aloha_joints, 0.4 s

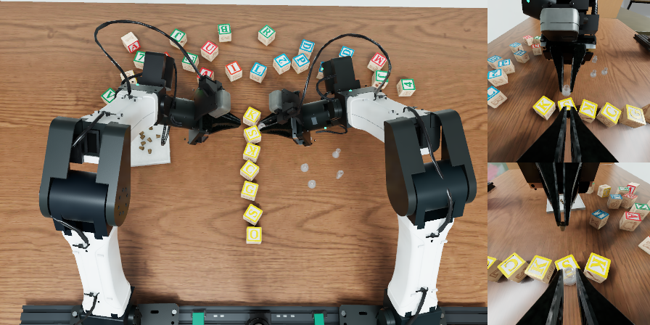R joints 12 127 77 -19 -64 -67, 397 -17 57, -3 90 -43, 100 3 -1, 16. L joints -8 121 74 -24 65 68, 391 50 88, 2 -91 -41, -100 -4 3, 7. Camera 20 42 877, 34 -1 -94, 0 -100 2
[-0.141, 2.120, 1.287, -0.421, 1.138, 1.184, 0.08, 0.216, 2.216, 1.346, -0.332, -1.112, -1.166, 0.18]

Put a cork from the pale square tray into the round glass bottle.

[-0.148, 2.123, 1.284, -0.392, 1.133, 1.172, 0.04, 0.243, 2.215, 1.330, -0.271, -1.104, -1.115, 0.14]
